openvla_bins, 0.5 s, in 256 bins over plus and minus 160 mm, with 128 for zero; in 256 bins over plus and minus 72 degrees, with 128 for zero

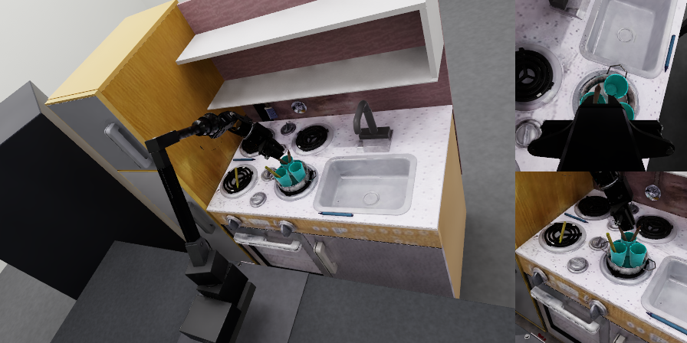R 56 -53 1007, 80 49 33, -12 68 -72, 16. Camera 749, -44 -63 -64

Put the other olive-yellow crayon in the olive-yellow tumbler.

65 131 175 62 71 112 103
